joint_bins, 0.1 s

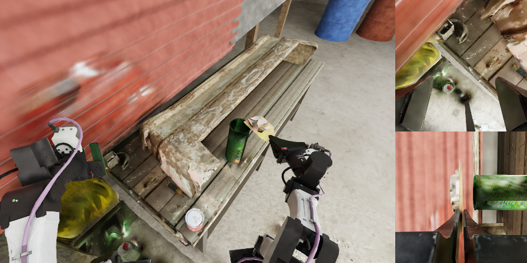R joints -39 69 32 34 -43 90, 346 -346 264, 100 8 -3, -3 2 -100, 4. L joints 15 58 74 -51 13 9, 275 291 309, 84 0 -55, 0 -100 -1, 87. Camera -72 -33 823, 65 -5 -76, -9 -100 -2

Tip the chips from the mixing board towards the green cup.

128 127 127 128 129 128 0 128 128 128 128 128 128 255
